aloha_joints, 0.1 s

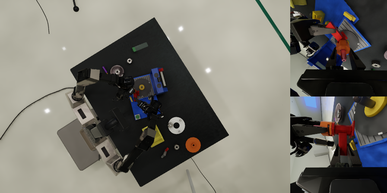R joints 35 120 -109 29 46 15, 347 60 110, -26 89 -36, 26 -30 -92, 22. L joints -35 90 -86 40 0 131, 360 122 151, 22 -38 -90, -29 85 -43, 38. Camera 382 -31 1459, 3 5 -100, 85 -52 0
[-0.615, 1.568, -1.501, 0.690, 0.005, 2.292, 0.38, 0.613, 2.092, -1.895, 0.506, 0.800, 0.257, 0.22]

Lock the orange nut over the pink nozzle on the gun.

[-0.607, 1.566, -1.500, 0.692, 0.002, 2.456, 0.00, 0.614, 2.092, -1.895, 0.505, 0.799, 0.257, 0.00]
